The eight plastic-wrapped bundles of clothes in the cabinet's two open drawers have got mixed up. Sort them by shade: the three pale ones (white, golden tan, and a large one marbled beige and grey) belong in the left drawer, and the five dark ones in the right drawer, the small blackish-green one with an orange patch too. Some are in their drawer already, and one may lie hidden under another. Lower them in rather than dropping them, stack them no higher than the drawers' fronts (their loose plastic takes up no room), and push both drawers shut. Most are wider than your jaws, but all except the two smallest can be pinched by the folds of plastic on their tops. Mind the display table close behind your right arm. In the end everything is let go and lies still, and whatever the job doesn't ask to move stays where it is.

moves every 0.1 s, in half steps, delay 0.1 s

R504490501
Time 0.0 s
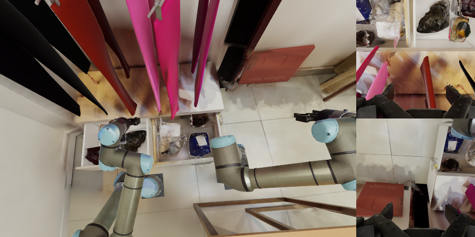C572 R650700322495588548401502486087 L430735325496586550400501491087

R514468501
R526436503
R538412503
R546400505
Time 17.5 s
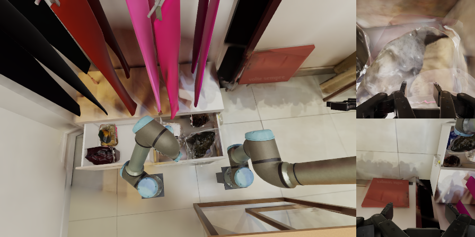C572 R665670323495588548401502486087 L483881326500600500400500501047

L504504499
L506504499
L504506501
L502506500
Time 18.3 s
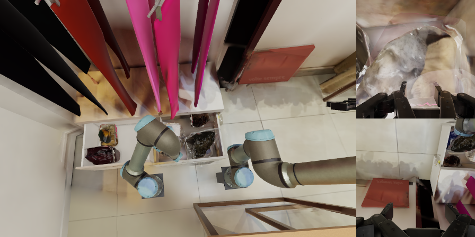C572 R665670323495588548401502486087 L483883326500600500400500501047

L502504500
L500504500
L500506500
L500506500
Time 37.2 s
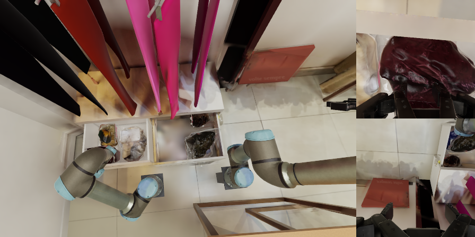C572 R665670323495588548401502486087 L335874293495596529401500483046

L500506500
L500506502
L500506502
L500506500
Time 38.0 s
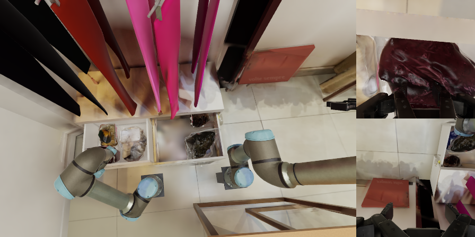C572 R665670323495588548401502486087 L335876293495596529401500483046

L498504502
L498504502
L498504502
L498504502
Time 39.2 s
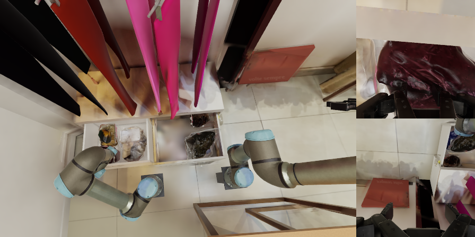C572 R665670323495588548401502486087 L335879293495596529401500483046

L500504500
L498504502
L500504502
L500504502
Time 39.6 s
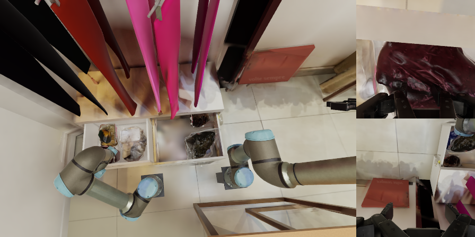C572 R665670323495588548401502486087 L335880293495596529401500483046

L498504502
hold
hold
hold
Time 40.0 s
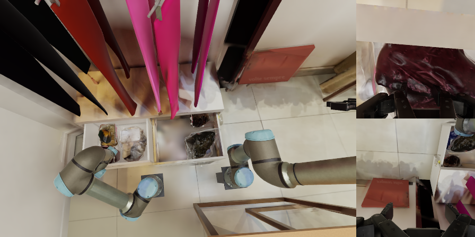C572 R665670323495588548401502486087 L335881293495596529401500483046

hold
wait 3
L500500500500500500460
L500500500500500500460
L500500500500500500460
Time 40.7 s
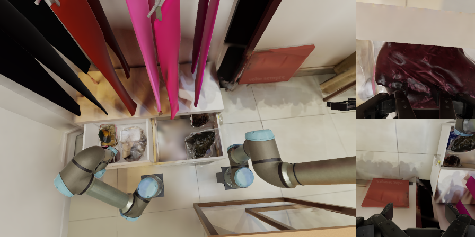C572 R665670323495588548401502486087 L335881294495596529401500483037

L500500500500500500470
L500500498500500500481
L500500498500500500482
L500500498500500500482
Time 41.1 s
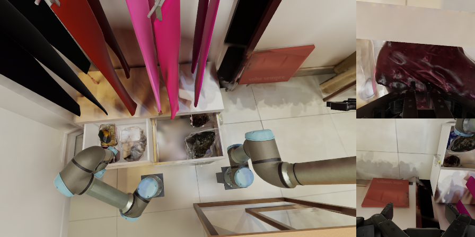C572 R665670323495588548401502486087 L335881294495596529401500483018

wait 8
L502476498
L502454498
L504416503
L505396505
L512380512
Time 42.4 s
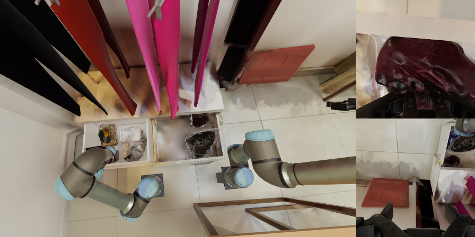C572 R665670323495588548401502486087 L335871294495596529401500483017

L517378518
L523380527
L527380530
L530384536
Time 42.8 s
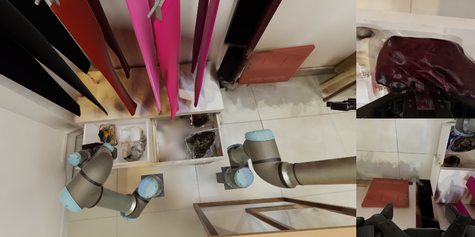C572 R665670323495588548401502486087 L339850297495596529401500483017

L529384540
L529386548
L529386548
L531388553
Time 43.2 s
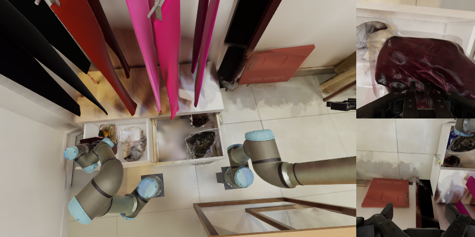C572 R665670323495588548401502486087 L344830304495596529401500483017

L531388553
L519428536
L507466516
hold
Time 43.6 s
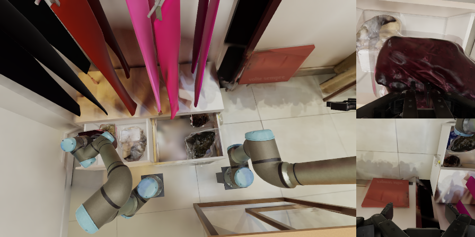C572 R665670323495588548401502486087 L349813312495596529401500483017

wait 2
L505498505
L520496514498500500490
L543494531496502497490
L571492544
L593490555496502497490
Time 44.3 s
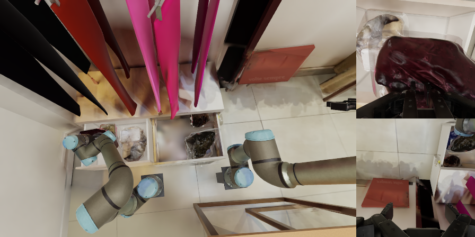C572 R665670323495588548401502486087 L353813315496596528401500483017

L615488561494500497490
L633486562493502497490
L651486560493502497490
L663486552494502499490
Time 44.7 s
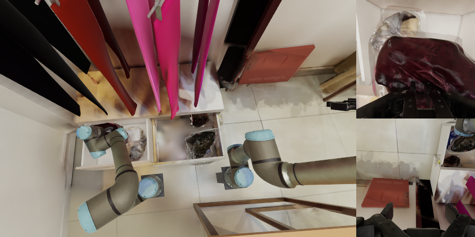C572 R665670323495588548401502486087 L374810326498597524401502484017

L673488544494502501490
L677488530
L682490517496502501490
L679492502498502502490
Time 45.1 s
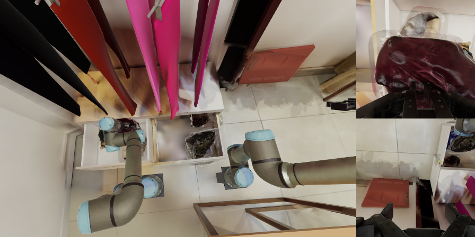C572 R665670323495588548401502486087 L405808334498598521401501485017

L675496491
L665498479499502504490
L657500467
L644502459501502504490
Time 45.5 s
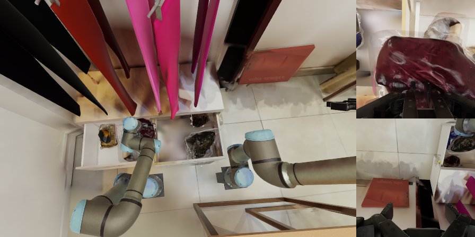C572 R665670323495588548401502486087 L436807332497598520401499486017

L631504454504502503490
L615506451506504503490
L601508450508504502490
L589508452508502502490
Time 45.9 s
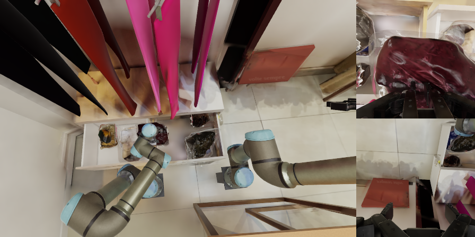C572 R665670323495588548401502486087 L460807324495597523401498488017

L578510456506502499490
L565508460506502499490
L552510463504502499490
L540508471504502499490
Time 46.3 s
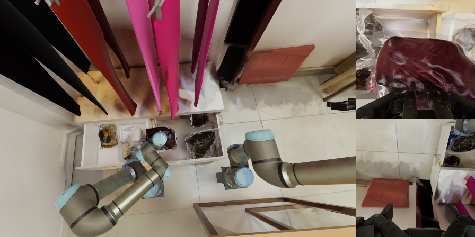C572 R665670323495588548401502486087 L474809316496596527401499489017

L529508479
L517504487
L505502493
hold
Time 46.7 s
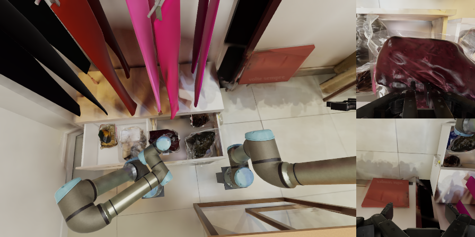C572 R665670323495588548401502486087 L479809313497596528401500490017

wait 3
L502504502
L508508512
L517518526
L523528537
